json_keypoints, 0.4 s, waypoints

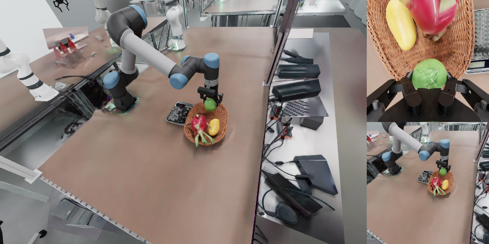R 681 69 107, -1 0 -100, -99 12 1, 63. Camera 874 -604 747, -35 57 -75, 91 39 -13
{"arm": {"points": [682.0, 69.4, 226.6, 722.3, 64.6, 106.3, 640.0, 74.3, 106.9]}}

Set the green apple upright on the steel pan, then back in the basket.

{"arm": {"points": [683.0, 69.6, 248.7, 703.8, 67.5, 128.6, 661.4, 72.1, 128.7]}}
